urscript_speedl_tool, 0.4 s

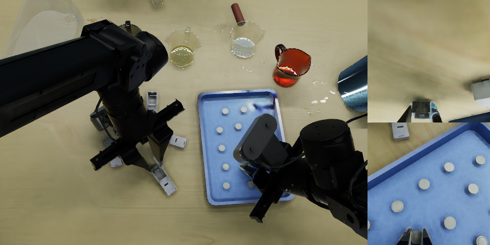R 136 695 223, -57 72 39, 57 0 82, 9. L -22 695 222, 30 87 -39, 79 1 62, 17. Camera 711, 4 92 40, 100 -4 0

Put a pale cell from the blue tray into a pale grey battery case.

speedl(in_tool([0.047, -0.009, -0.040, -0.01, -0.01, 0.00]), a=5) # right
rq_move(245) # right
speedl(in_tool([-0.025, 0.003, -0.049, -0.01, 0.01, -0.03]), a=5) # left
rq_move(231) # left
